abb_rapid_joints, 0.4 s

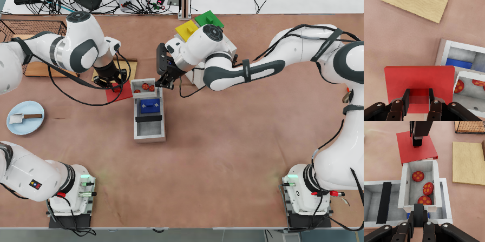R joints -6 63 75 -101 -59 143 -10, 393 122 207, -4 57 -82, 100 6 0, 17. L joints -30 -10 2 -142 -7 127 -39, 373 311 204, -12 -6 -99, 27 -96 3, 32. Camera -90 27 1044, 34 0 -94, 0 -100 0
T_ROB_R: MoveAbsJ [-6.4,63.5,75.2,-100.8,-59.5,142.5,-9.6], vmax, fine, tool0;
T_ROB_R: g_MoveTo 16.7;
T_ROB_L: MoveAbsJ [-29.9,-9.9,1.7,-141.8,-6.9,126.8,-38.9], vmax, fine, tool0;
T_ROB_L: g_MoveTo 32.3;

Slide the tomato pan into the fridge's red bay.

T_ROB_R: g_MoveTo 0.2;
T_ROB_L: MoveAbsJ [-30.4,-9.9,2.0,-141.9,-6.4,127.1,-39.3], vmax, fine, tool0;
T_ROB_L: g_MoveTo 0.4;
